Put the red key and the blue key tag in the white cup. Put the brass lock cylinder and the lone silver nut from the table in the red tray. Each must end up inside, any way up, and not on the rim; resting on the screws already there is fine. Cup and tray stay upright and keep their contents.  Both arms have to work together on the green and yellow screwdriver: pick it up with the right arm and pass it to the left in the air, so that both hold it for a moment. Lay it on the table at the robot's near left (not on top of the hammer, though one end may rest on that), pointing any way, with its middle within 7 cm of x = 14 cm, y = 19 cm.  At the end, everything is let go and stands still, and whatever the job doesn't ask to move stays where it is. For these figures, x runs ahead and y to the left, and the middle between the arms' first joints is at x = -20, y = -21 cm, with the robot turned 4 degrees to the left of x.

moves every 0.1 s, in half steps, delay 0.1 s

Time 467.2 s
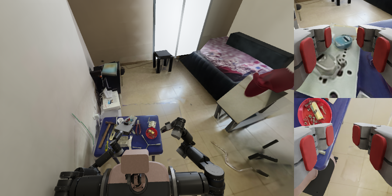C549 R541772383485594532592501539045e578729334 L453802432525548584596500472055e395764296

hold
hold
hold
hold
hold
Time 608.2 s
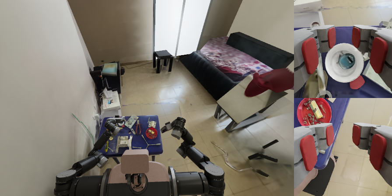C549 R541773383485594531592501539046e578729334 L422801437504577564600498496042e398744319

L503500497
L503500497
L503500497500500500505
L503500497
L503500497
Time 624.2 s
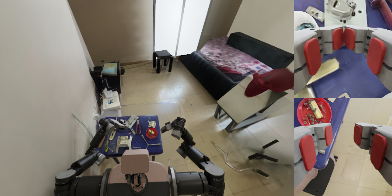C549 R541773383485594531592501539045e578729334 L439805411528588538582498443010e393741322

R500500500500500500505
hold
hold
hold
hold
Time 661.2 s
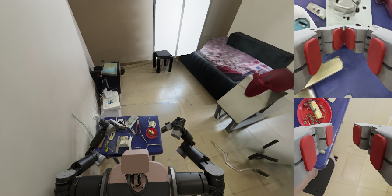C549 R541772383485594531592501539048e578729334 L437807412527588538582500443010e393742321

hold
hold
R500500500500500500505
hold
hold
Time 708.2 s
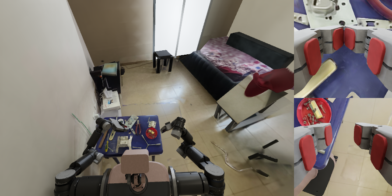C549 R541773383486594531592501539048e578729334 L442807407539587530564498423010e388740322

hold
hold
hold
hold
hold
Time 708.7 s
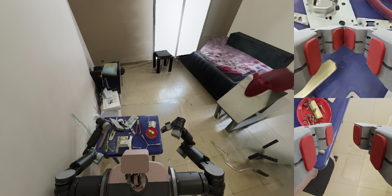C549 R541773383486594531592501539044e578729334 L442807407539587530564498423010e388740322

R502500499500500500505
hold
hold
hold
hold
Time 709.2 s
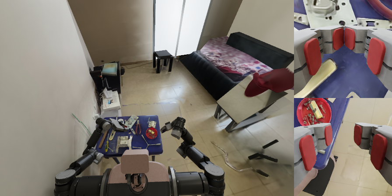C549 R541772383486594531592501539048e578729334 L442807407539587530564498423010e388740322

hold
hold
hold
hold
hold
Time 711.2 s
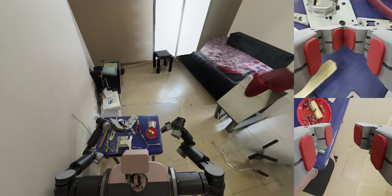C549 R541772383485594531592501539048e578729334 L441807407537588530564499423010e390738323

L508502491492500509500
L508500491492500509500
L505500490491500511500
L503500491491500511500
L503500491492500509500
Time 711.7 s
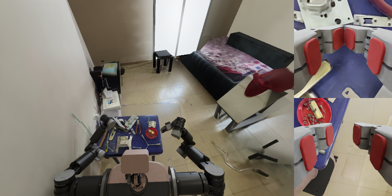C549 R541772383485594531592501539045e578729334 L442808405529593524564500423010e394732327

L502500493495498506500
L503500495497498505500
L502502493495500506500
R500500500500500500505 L500500494495500506500
L500500494495498506500
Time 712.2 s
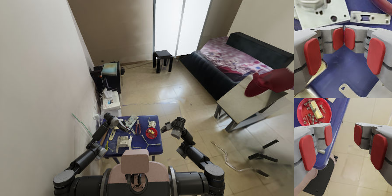C549 R541772383485594531592501539047e578729334 L443808403523595519564500423010e399726329

L500502494495498504500
R500500500500500500505 L500500494497498503500
L501500496497498505500
L501500496
L499500496497498503500
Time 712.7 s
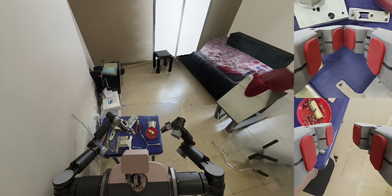C549 R541772383485594531592501539046e578729334 L443808402519597516565500424010e401722330

L498502494
L500500494
L501500496499500502500
R500500500500500500505 L499500496e502484506
L499500496498498501500
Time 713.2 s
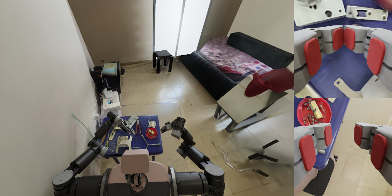C549 R541772383485594531592501539048e578729334 L444808400518597515565499424010e403721331

L497502497497498503500
L499500496
L499500496
hold
hold
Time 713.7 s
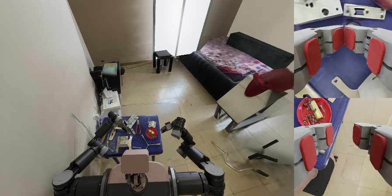C549 R541772383485594531592501539046e578729334 L444809399516598514566499425010e403719331

hold
hold
hold
R500500500500500500505
hold
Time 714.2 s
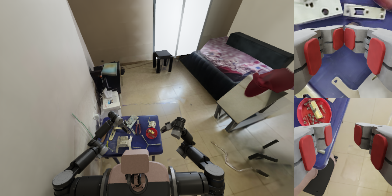C549 R541772383485594531592501539048e578729334 L444809399516598514566499425010e403719331

hold
hold
hold
hold
hold
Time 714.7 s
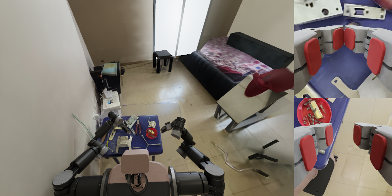C549 R541772383485594531592501539044e578729334 L444809399516598514566499425010e403719331

R500500500500500500505
hold
hold
R500500500500500500505
hold
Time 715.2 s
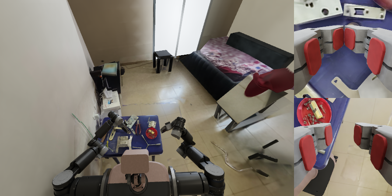C549 R541772383485594531592501539048e578729334 L444809399516598514566499425010e403719331

hold
hold
hold
hold
hold
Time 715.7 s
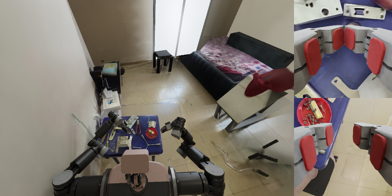C549 R541772383485594531592501539045e578729334 L444809399516598514566499425010e403719331

hold
hold
hold
R500500500500500500505
hold
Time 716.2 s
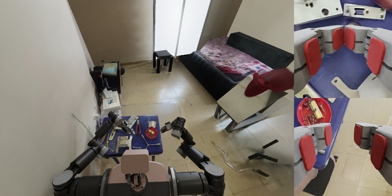C549 R541772383485594531592501539047e578729334 L444809399516598514566499425010e403719331

hold
R500500500500500500505
hold
hold
hold
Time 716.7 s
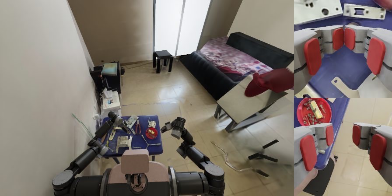C549 R541772383485594531592501539047e578729334 L444809399516598513566499425010e403719331

hold
hold
hold
hold
hold
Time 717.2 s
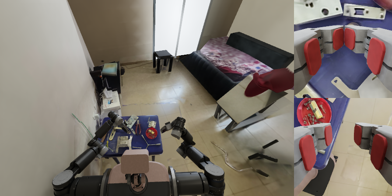C549 R541772383485594531592501539046e578729334 L444809399516598514566499425010e403719331

hold
R500500500500500500506
hold
hold
R500500500500500500505
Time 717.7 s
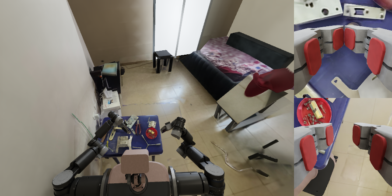C549 R541772383485594531592501539049e578729334 L444809399516598513566499425010e403719331

hold
hold
hold
hold
hold
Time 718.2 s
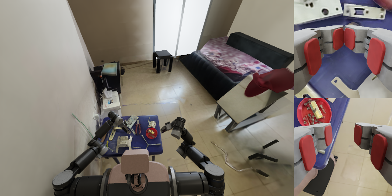C549 R541772383485594531592501539045e578729334 L444809399516598514566499425010e403719331

hold
R500500500500500500505
hold
hold
R500500500500500500505
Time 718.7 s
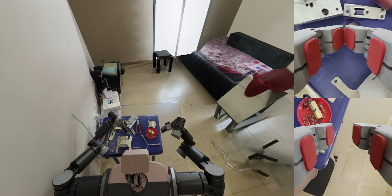C549 R541772383485594531592501539045e578729334 L444809399516598514566499425010e403719331

hold
hold
hold
hold
hold
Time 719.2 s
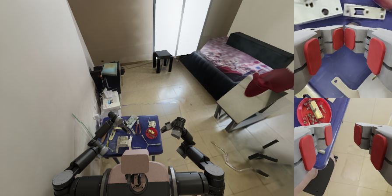C549 R541772383485594531592501539045e578729334 L444809399516598514566499425010e403719331

hold
R500500500500500500506
hold
hold
R502500499500500500505
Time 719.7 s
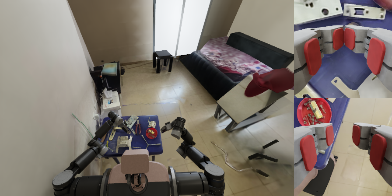C549 R541772383485594531592501539045e578729334 L444809399516598514566499425010e403719331

hold
hold
hold
hold
hold
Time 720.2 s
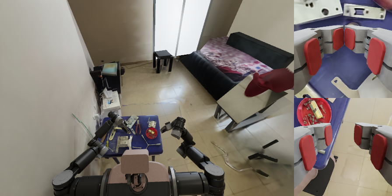C549 R541772383485594531592501539047e578729334 L444809399516598513566499425010e403719331

hold
R500500500500500500505
hold
hold
R500500500500500500505
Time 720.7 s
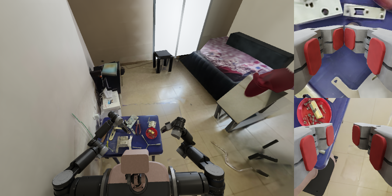C549 R541772383485594531592501539048e578729334 L444809399516598513566499425010e403719331

hold
hold
hold
L499500496500496500500
L498500492500492500500
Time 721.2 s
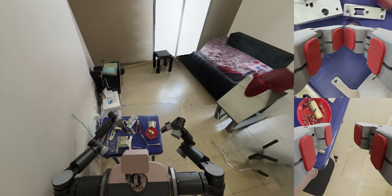C549 R541772383485594531592501539044e578729334 L444808399516598514567499426010e403720331

L497502490500490500500
R500500500500500500505 L497502490500490500500
L497502490500486500500
L498502492498482501500
L498502492498480501500e499504498
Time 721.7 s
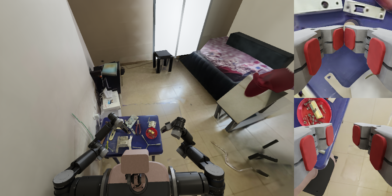C549 R541772383485594531592501539048e578729334 L443809397515598515576499435010e403725330

L498500494499480502500
L496502493499478502500
L498500494498476501500
L496502495498476501500
L496502495498474501500
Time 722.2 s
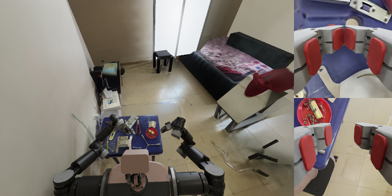C549 R541772383485594531592501539047e578729334 L441809395510598516587499451010e404726329

L496502493498472501500
L498502492498472501500
L498500494500476500500
L498502494500478500500e494504500
R500500500500500500505 L496502495500484500500e490500503
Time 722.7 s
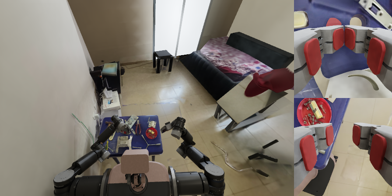C549 R541772383485594531592501539049e578729334 L441810392505599516597499477010e406728328

L497500497500488500500
L497500497500486500500
L497502497500486500500
L498502499500488500500
L499500496500490500500
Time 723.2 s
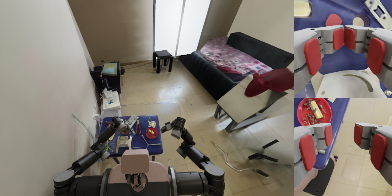C549 R541772383485594531592501539044e578729334 L440810392503599517599499489010e406728328

L499500496500490500500
L499500496500488500500e490498503
L499500496500488500500e489498505
L494500495501490502500
R500500500500500500505 L497500497500490500500
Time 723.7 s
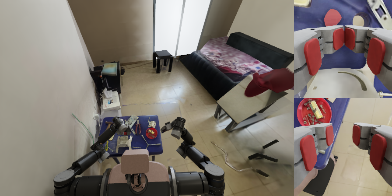C549 R541772383485594531592501539048e578729334 L439810391501599517600499499010e406729328

L499504496500490500500
L499502496500490500500
L499500498500494500500
Le489498503
Le489498503
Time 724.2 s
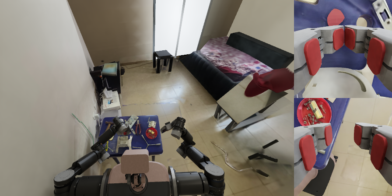C549 R541772383485594531592501539046e578729334 L439810390500599517600499506010e406729327

hold
R500500500500500500505
hold
hold
hold
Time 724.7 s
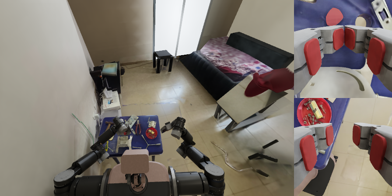C549 R541772383485594531592501539047e578729334 L439810390500599517600499506010e406729328

hold
hold
hold
R500500500500500500505
hold
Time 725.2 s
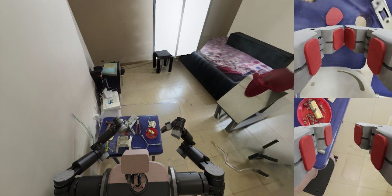C549 R541772383485594531592501539048e578729334 L439810390500599517600499506010e406728328

hold
L500486500
L500472500
L501480502
L501494502
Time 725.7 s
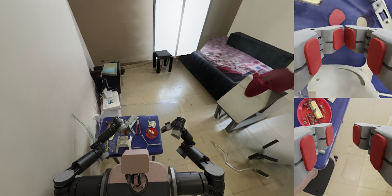C549 R541772383485594531592501539045e578729334 L438808390499599517600500506010e406727328

hold
hold
hold
R498500501500500500505
hold
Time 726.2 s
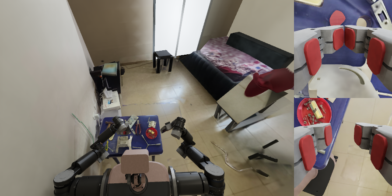C549 R541772383485594531592501539048e578729334 L438807390499599517600500506010e406727329

hold
R500500500500500500505
hold
hold
L496488499500506500540
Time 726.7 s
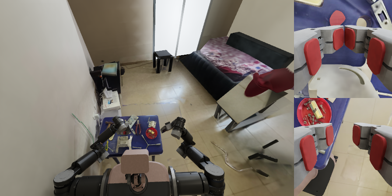C549 R541772383485594531592501539047e578729334 L438807390499599517600500506010e405726329

L489476499500512500540
L490470501500514500518
L488470502500514500500
R500500500500500500505 L492482502500508500500
L498494501
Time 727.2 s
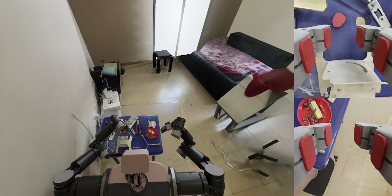C549 R541772383485594531592501539047e578729334 L437801390501599517600499496055e403725330

hold
R500500500500500500505
L500500500500500500505
hold
hold
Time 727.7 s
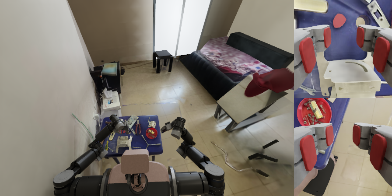C549 R541772383485594531592501539045e578729334 L437801390501599517600499496052e403724330

hold
hold
hold
hold
hold
